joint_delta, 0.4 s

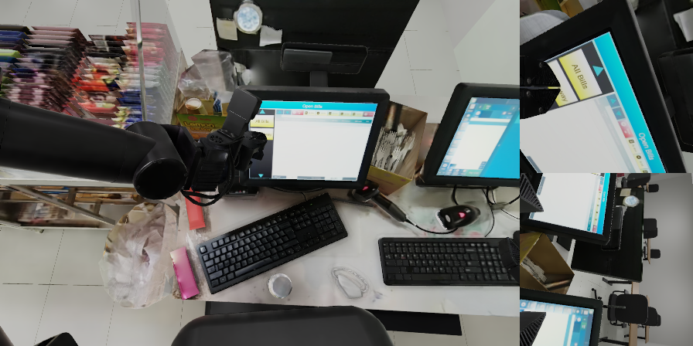R joints 41 -11 -74 -138 -41 35 63, 268 -453 391, 90 35 -28, 36 -93 -1, 103. L joints 57 151 37 -124 127 -9 35, 487 22 263, 58 -34 -74, -50 -86 0, 2. Camera 163 11 895, 35 1 -94, 3 -100 0

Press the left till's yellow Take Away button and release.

L427455516392531512549521
